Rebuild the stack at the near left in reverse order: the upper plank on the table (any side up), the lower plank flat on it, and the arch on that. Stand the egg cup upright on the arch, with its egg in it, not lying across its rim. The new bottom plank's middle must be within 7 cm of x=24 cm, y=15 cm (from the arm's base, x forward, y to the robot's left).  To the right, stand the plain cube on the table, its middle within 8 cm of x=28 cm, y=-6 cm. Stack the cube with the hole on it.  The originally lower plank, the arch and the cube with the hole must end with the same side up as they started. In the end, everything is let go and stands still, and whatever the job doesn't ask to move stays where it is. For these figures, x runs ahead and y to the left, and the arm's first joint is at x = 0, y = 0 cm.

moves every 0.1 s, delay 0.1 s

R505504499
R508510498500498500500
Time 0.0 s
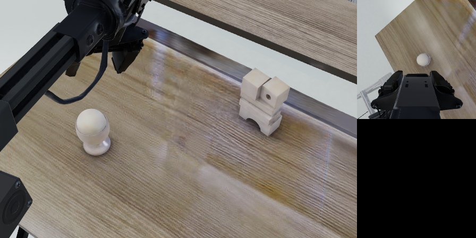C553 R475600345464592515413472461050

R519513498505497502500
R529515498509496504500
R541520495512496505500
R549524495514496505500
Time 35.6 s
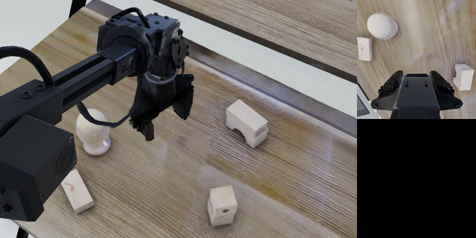C553 R501625345501600500424501435050

R560502522501498501500
R555507519500499501500
R551511517500500500500
R535518511501500500500
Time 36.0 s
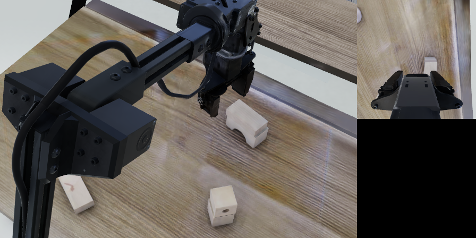C553 R521627355500600500426501432050

R523524506502500499500
R510520500500500500500
R503515497499501501500
R503505498
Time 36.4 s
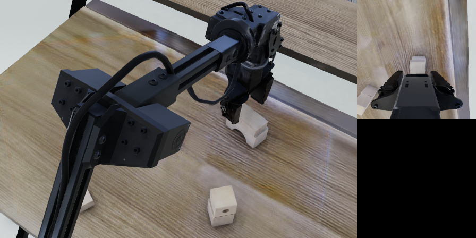C553 R526635356500600500427500432050

R504500498
R503500498
R504500498
R504499498
R504499498
R503500499
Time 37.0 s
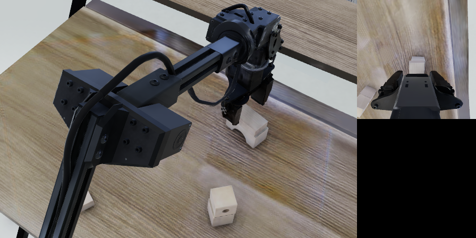C553 R526635356500600500427500432050

hold
hold
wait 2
R500505498
R501510497500499500500
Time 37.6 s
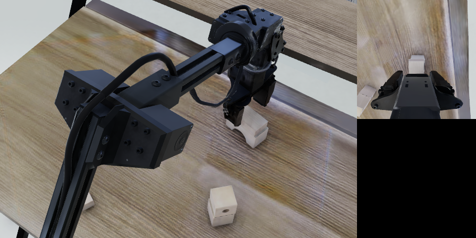C553 R527636356501600501427501432050

R501512496
R499513497
R499508498499500501460
R498504499499500501460
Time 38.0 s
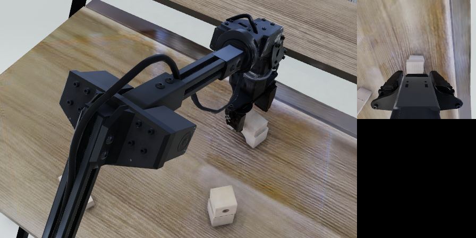C553 R527639355501600500427501432036

R498502498499500500464
R498502499500500500473
R498501499500500501473
R498502499499500501473
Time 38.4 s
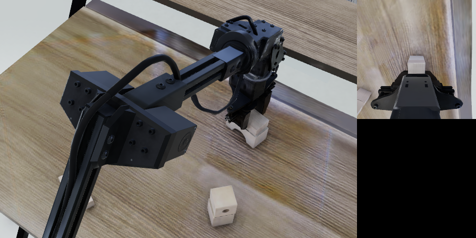C553 R527639355501600501427501432028

R500491501500500500490
R500480502501499499490
R488475497501501500490
R475474493500503501490
R461471488501504499490
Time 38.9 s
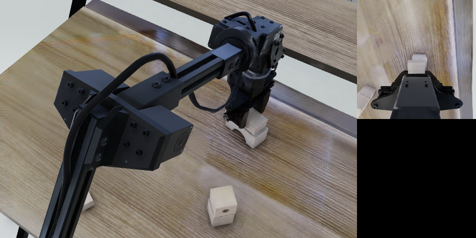C553 R525634352500600500425500434028

R450474485502503498490
R443477484502501498490
R442478483502501499490
R443481480501502499490
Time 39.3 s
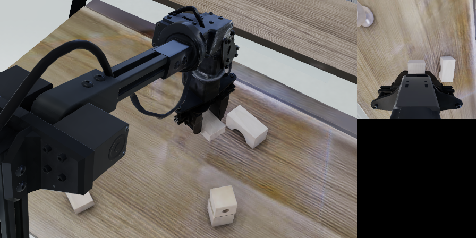C553 R504627343499600499421498439028

R445482480501502498490
R444483479501501498490
R442484478500500498490
R444495480502500498490
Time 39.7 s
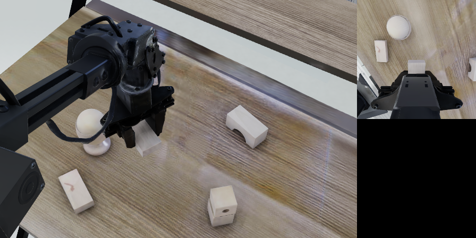C553 R482622334499600499416498446028

R445506482503500498490
R458525484501500499490
R472537489500499499490
R486537492
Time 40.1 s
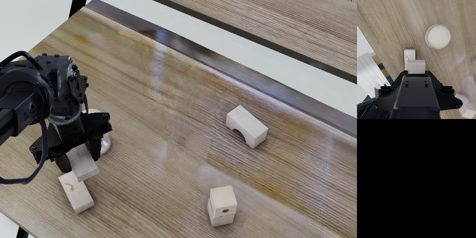C553 R466632327499600502413501450028

R492533495498498499490
R497522498
R498514498
R499506500
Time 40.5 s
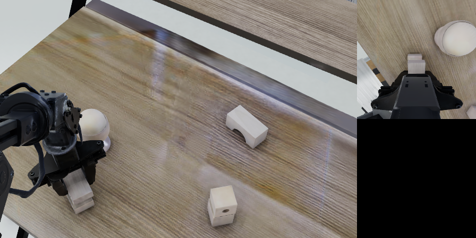C553 R465640327500600501413500450028

R499501500
hold
hold
hold
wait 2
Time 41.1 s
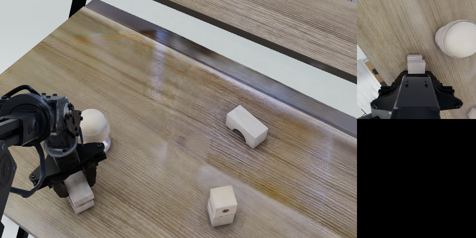C553 R465641327500600501414500450028

hold
hold
hold
R498504501
R497507501
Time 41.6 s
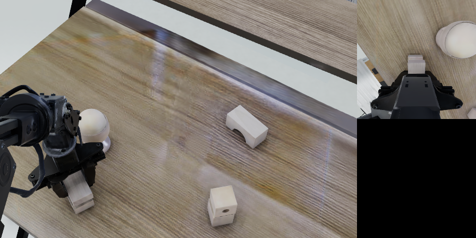C553 R464641327500600501414501449028

R498508500
R499507499
R500504500499500500514
R500502500499501500514
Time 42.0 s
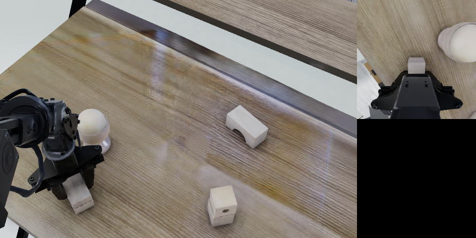C553 R464643327500600501414501449029

R500502500500500500511
hold
hold
hold
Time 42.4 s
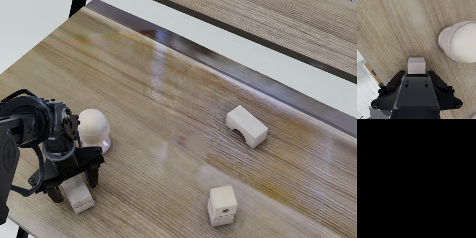C553 R464644327500600501413500450041

hold
R500492502501500500510
R500484506502500500510
R504473506501499500506
R508462506502497500500
R524458515504497500500
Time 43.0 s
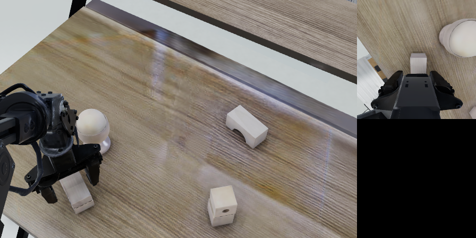C553 R464636326500600498415498447050

R538458520504498500500
R550475523502501500500
R555490524501501502500
R559499524500501502500
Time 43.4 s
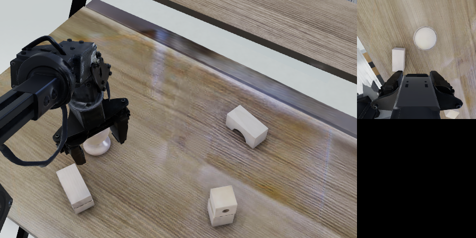C553 R480625335500600501420501440050

R560504522500502501500
R560505522500501501500
R560505522500500501500
R560507521500500501500
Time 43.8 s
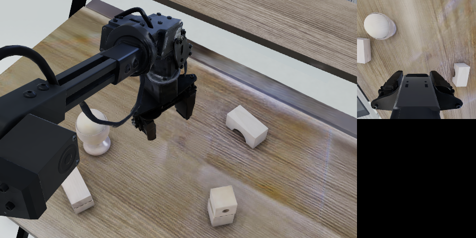C553 R502626346501600501423501437050

R559509521500500501500
R554513519500499501500
R549516516500499501500
R534520510501500501500
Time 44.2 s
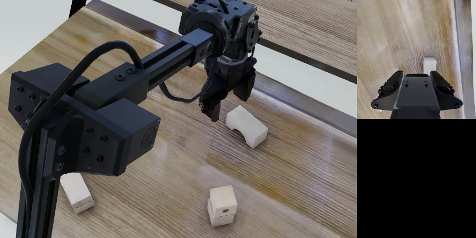C553 R522630355501600500425501434050

R522525505502501500500
R509521500500502501500
R504515497
R502507498
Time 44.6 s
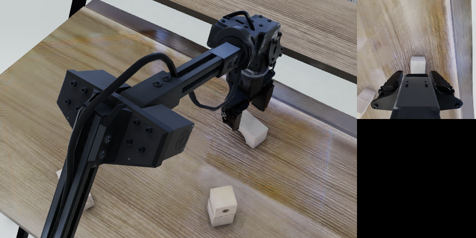C553 R527638356501600500425501433050

R502500499
R502500498
R502501498
R502500498
R502499498
R502500498
R502500499
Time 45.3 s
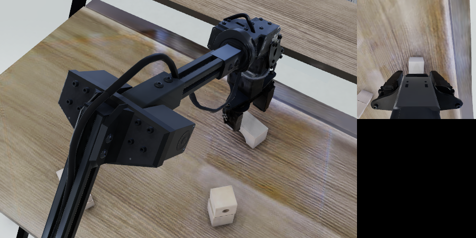C553 R527639356501600500425501434050

hold
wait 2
R501502499499499500500
R501506497
R501510498
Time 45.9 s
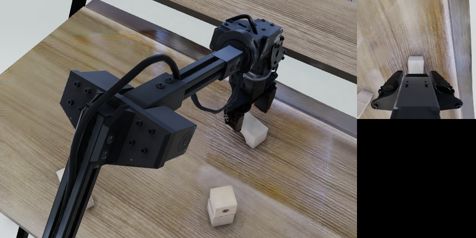C553 R527639356500600500425501434050

R501514498
R500513498
R500509498
R501504499500500500460
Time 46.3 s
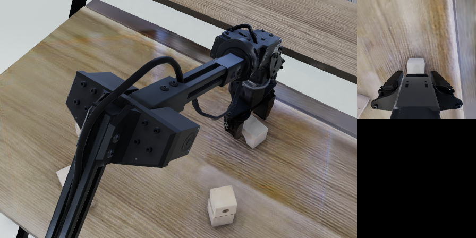C553 R528643355500600500425500434050

R500502499500500500460
R500502499499500500464
R500501499500500500470
R499501499500500500470
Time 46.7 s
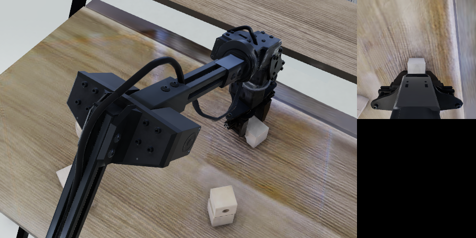C553 R528644355501600500425501434031

R500501499499500500470
R501491501500500500490
R502481503501499499490
R490475499501501500490
R476473495500502500490
R463468490501502499490
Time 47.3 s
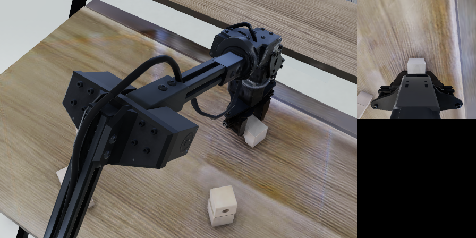C553 R525639353500600499423499436031

R453469486501502499490
R445471485502502499490
R444473485503501498490
R445475481501501498490
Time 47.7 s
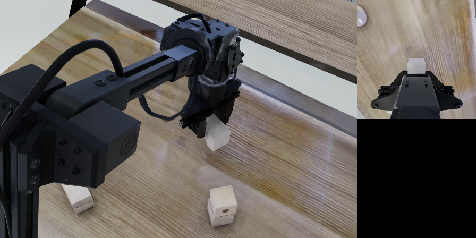C553 R506630344499600498419498442031

R445475480500500498490
R446476481501500498490
R445477481501500498490
R444483480501500498490
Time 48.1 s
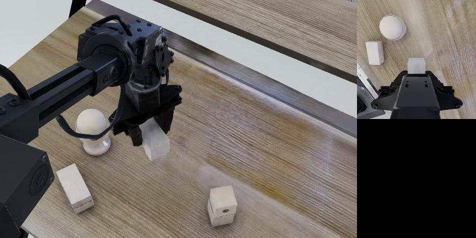C553 R485623335499600498415498447031

R444488479502499498490
R453508483501498498490
R463524488501498498490
R479529493
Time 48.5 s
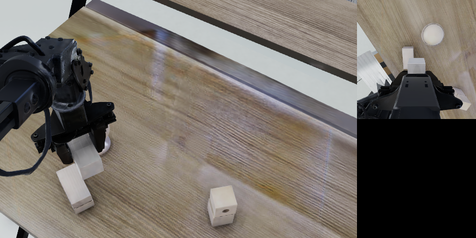C553 R467625328499600500413499451031

R491527496500497499490
R497520499
R498513499
R498506500
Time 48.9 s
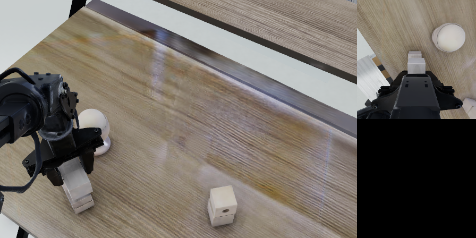C553 R465633327499600500413500450031

R498502500
hold
hold
hold
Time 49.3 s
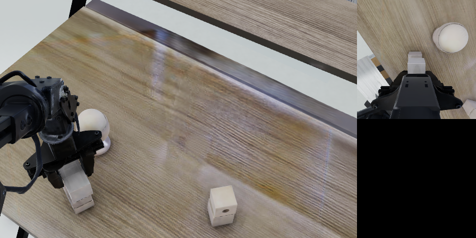C553 R464634327499600500414500450031

hold
hold
hold
hold
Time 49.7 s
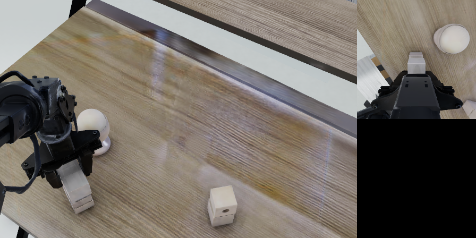C553 R464634327500600500414500449031

hold
R499503501
R497507502500501500490
R498507500
R500507498
R500504499499500500514
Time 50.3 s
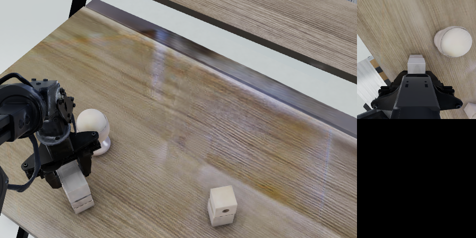C553 R463636328500600501414500450031

R500502499499500500512
R500502499499500500509
hold
hold
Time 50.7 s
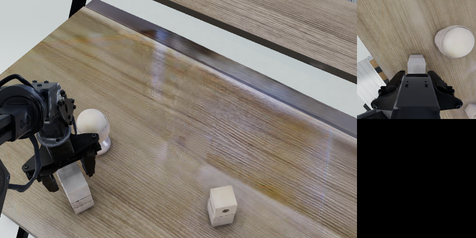C553 R463637327500600500414500450043

hold
R500491503501500500509
R500484505502500500509
R503472507502504500505
R505462510503508500500
R509463527503512500500
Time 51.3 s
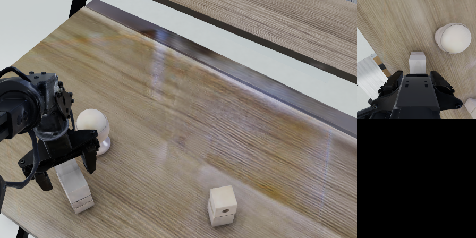C553 R463627329500600499411499455049

R513467542502516499500
R515482548501516499500
R515497546499515500500
R511514528499511500500
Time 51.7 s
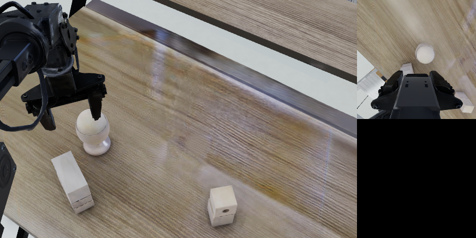C553 R466620345500600501404500472049

R508526512499506500500
R505521503499503500500
R504513500
R504506499
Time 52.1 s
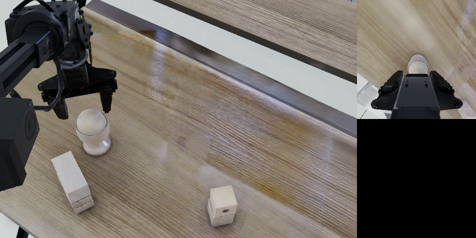C553 R467627349500600500403501476049

R504503499
R504501499
R504500499
R504500499
R503500499
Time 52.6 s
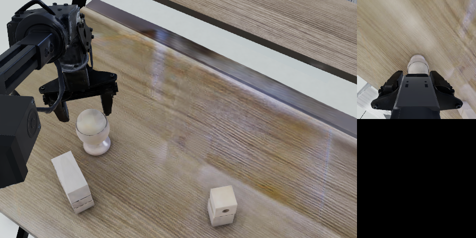C553 R468628349500600500403500477049

R503500500
hold
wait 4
R500503500
R501506499
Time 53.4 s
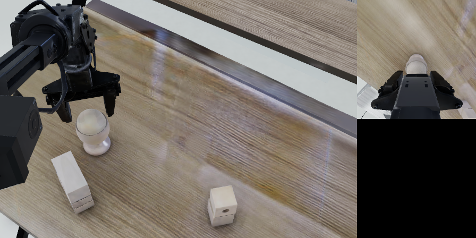C553 R468628349501600500403501477049

R501506498
R501506498
R500508499
R500508499
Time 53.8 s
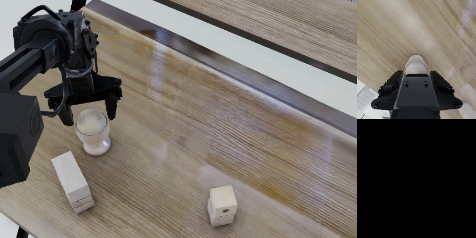C553 R469631349501600500403501478049

R500507499
R500507499
R500508499
R500507499
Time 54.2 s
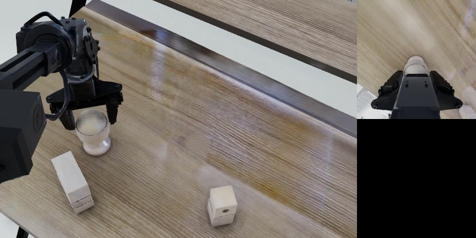C553 R469633349501600501402501478049

R500506500
R500508500
R500510499
R500500500
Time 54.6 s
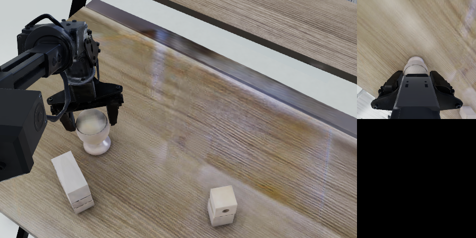C553 R469633349501600502403501478050

R500500500500500500500
R500503500
R500503500
R500503499
R500503499
R500503499
R500503499
R500502499
R500499500
R500496502
R500494503501500500500
R500492503
R501492503
R498495500
R497497497
R495497497500499500500
R496500498
R497503499
R498503499
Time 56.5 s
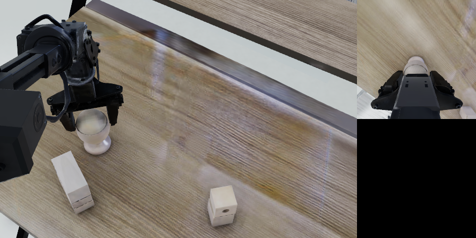C553 R469633349501600502402501478050

R498505500
R498504500
R498506499
R498509499
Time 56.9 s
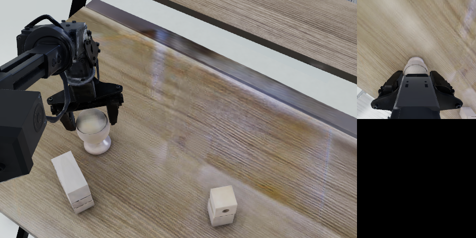C553 R469634349501600503402502478050

R498512498
R498503500
R498499501
R498499500
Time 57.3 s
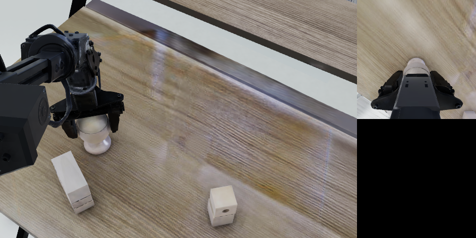C553 R469638349501600501402501478050

R497498500
R498498500
R498499500
R499499500500500500460
R499499500500500500460
R499499500500500500460
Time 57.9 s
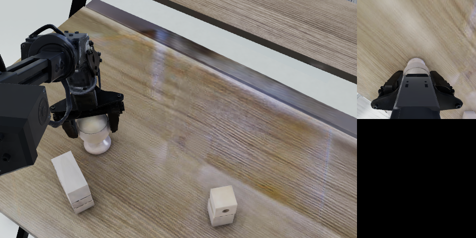C553 R469638349501600502402501478049

R499499500500500500460
R499499500500500500460
R500490503
R500481505502500500490
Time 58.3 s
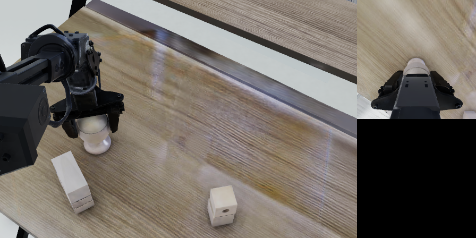C553 R469638348501600501402501478049

R500467502
R500456501
R496447488503500500490
R492446474502500500490
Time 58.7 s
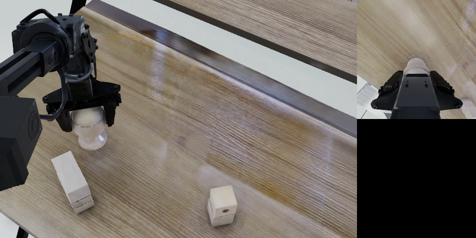C553 R468625344500600497402500479049

R490458463
R489471456503500500490
R491494465
R494509481504499500490
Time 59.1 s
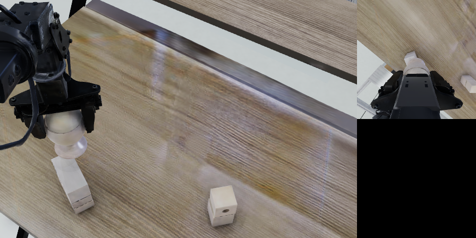C553 R464614329500600498402500479049

R497515492502500500490
R499513497500500500490
R500505501
hold
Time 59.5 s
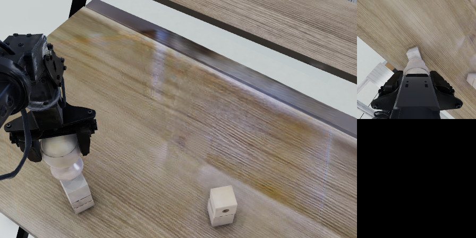C553 R464619327500600499402500479049

hold
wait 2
R499503502
R499507502
R498508501
